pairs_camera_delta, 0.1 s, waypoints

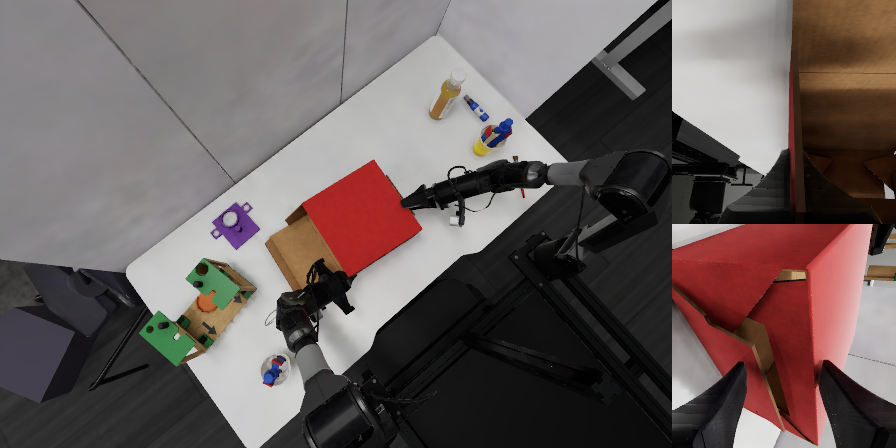R 191 -50 869, -85 29 45, -48 -5 -88, 53. L 36 135 860, 59 -21 78, -54 -82 19, 2. Camera 948, 1 -20 -98

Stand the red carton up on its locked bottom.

R: position x=-6 y=+10 z=+6 rotation rx=-0.6 ry=+0.9 rz=-1.0 grip=-1 | L: position x=+0 y=+0 z=+0 rotation rx=+0.4 ry=-0.3 rz=+0.3 grip=-2
